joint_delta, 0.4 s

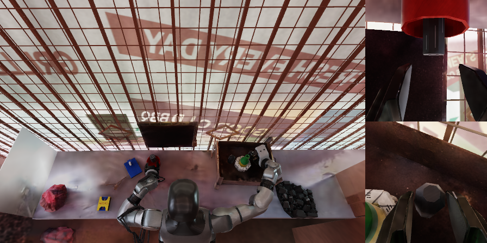R joints -53 -77 25 48 46 21 61, 362 -362 167, 72 32 -61, 41 -91 1, 32. L joints -16 57 -9 -32 97 -33 -58, 314 210 97, 82 16 -55, -18 98 2, 49. Camera -89 0 1191, 54 3 -84, 4 -100 -2

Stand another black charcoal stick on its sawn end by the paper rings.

R507506501500504503500515 L500500500500500500500501
